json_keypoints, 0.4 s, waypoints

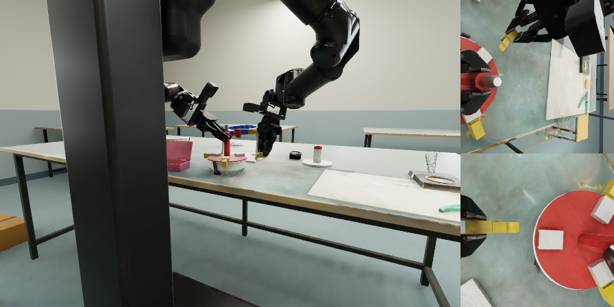R 361 -148 57, -21 14 -97, 56 83 -1, 16. L 246 -45 122, 8 -82 -57, -100 -9 0, 20. Camera -479 -451 212, 87 47 -18, 47 -88 0
{"right": {"points": [386.9, -164.1, 173.2, 351.6, -162.6, 57.2, 371.4, -133.0, 57.0]}, "left": {"points": [236.3, 52.7, 190.0, 225.6, -47.3, 121.5, 265.8, -43.6, 121.7]}}

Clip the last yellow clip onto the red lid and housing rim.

{"right": {"points": [385.9, -150.1, 172.6, 355.9, -141.1, 56.3, 367.4, -124.7, 56.4]}, "left": {"points": [236.3, 52.6, 190.1, 235.7, -46.4, 121.5, 255.6, -44.6, 121.6]}}
